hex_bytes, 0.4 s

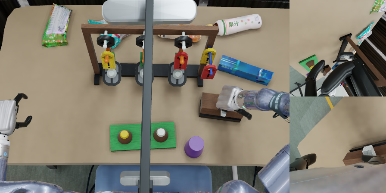R 315 1147 405, 45 84 -30, -69 55 47, 83, tips -15 73 148, -24 142 153, -27 73 96, -43 81 86, -57 79 69. L -384 1102 407, 64 59 49, -15 -54 83, 56, tips 24 79 133, 44 124 147, 37 72 86, 53 78 76, 67 77 62. Camera 1278, 0 93 38, 100 0 0

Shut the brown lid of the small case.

8508108658008008002278008008008008008008008008008008008008008008008008008008008008006BC800800800800800800800800800800800800800800800
